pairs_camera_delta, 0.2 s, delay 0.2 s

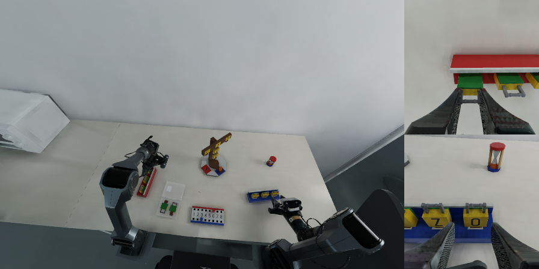R 398 339 847, -11 -36 93, 99 -6 10, 47. L -303 189 918, -28 59 76, -18 74 -65, 26. Camera 917, 2 -63 -78

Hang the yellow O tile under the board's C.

R: position x=+3 y=-5 z=+10 rotation rx=+1.0 ry=+0.7 rz=-0.4 grip=-1 | L: rotation rx=+0.0 ry=-0.1 rz=+0.0 grip=-10
